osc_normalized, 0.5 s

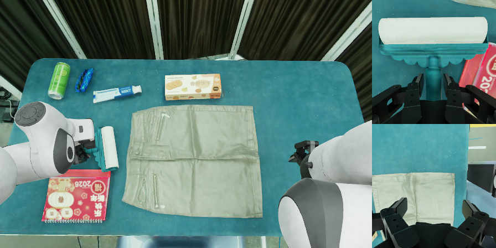R 333 -260 322, 1 -1 -100, -100 3 -1, 85. L 443 357 55, 0 0 -100, -96 -27 0, 32. Camera 242 -4 885, 36 1 -93, 5 -100 1

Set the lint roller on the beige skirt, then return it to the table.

[0.000, 0.000, 0.000, 0.000, 0.000, 0.000, -1.00, 0.000, -0.001, -0.007, -0.004, -0.001, 0.000, -0.17]
